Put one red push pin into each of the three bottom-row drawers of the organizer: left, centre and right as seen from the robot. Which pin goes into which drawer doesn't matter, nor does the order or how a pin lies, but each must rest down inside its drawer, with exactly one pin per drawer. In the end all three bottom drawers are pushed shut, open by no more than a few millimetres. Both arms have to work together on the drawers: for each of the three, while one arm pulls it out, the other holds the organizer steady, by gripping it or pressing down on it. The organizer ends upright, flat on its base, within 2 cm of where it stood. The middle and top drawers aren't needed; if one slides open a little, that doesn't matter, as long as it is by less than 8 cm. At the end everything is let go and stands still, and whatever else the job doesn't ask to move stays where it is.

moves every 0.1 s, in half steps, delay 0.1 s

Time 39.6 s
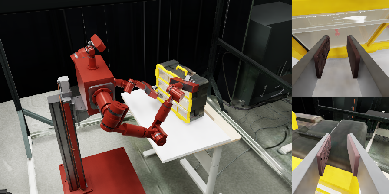C535 R573739636557531576580500440022e506773552 L524804687569564533543500410023e432785707

hold
hold
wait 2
R500490500 L488500493
R500478500 L478500485
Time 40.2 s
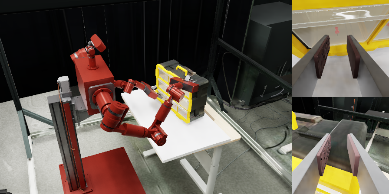C535 R573739636557531576580500440022e506773552 L523804686569564533543499410023e429787704

R491464496 L464498477e470524458
R484456491 L455492471e462528444
R485462490 L461494474
R489472491 L471492480
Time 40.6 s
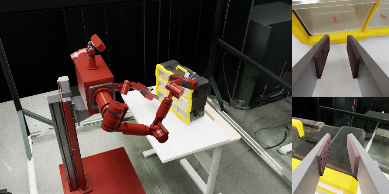C535 R571733635557532576580500440022e508769554 L515803682569564533543499410023e425791697

R493486495 L487494490e486508477
R498494499e494500509 L497500497e490506483
Re493502508 L498500499
hold
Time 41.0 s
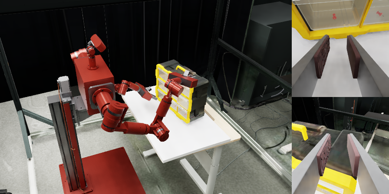C535 R570730634557531576580500440022e509767555 L513802680569564533543499410023e422792694

hold
hold
hold
hold
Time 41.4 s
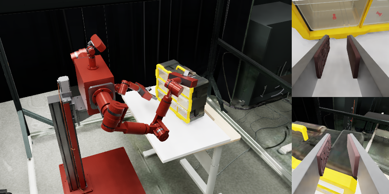C535 R569729634557531576580500440022e509767556 L513802680569564533543499410023e422792694

hold
hold
hold
hold
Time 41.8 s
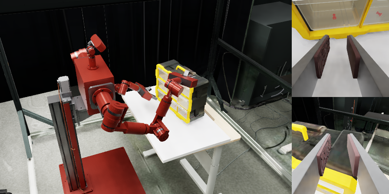C535 R569730634557531576580500440022e509767556 L513802680569564533543499410023e422792694

hold
hold
hold
hold
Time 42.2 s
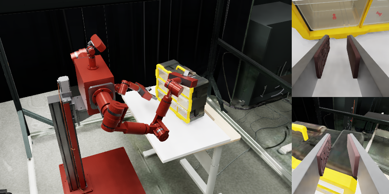C535 R569729634557531576580500440022e509767556 L513802680569564533543499410023e422792694

done
